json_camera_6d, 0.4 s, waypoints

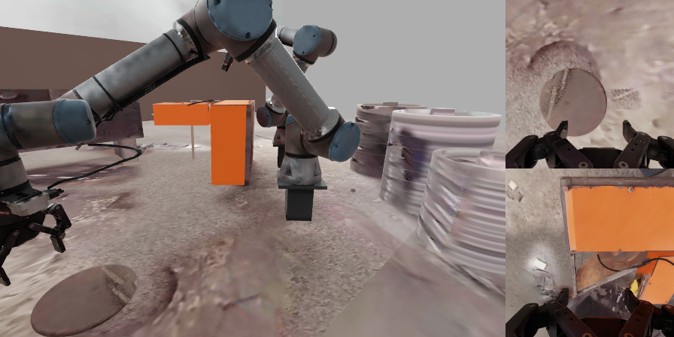R -168 -576 1460, -47 84 28, -5 29 -95, 88. L -421 190 481, 3 93 36, -38 35 -86, 88. Camera 453, 0 -95 -30
{"right": {"position": [-0.168, -0.576, 1.460], "rotation": [0.881, 0.463, 0.097, -0.049, 0.294, -0.955], "gripper": 0.088}, "left": {"position": [-0.421, 0.190, 0.481], "rotation": [0.926, 0.115, -0.361, -0.377, 0.346, -0.859], "gripper": 0.088}}

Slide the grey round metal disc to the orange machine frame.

{"right": {"position": [-0.168, -0.576, 1.460], "rotation": [0.881, 0.463, 0.097, -0.049, 0.294, -0.955], "gripper": 0.088}, "left": {"position": [-0.413, 0.217, 0.472], "rotation": [0.921, 0.118, -0.371, -0.388, 0.361, -0.848], "gripper": 0.088}}
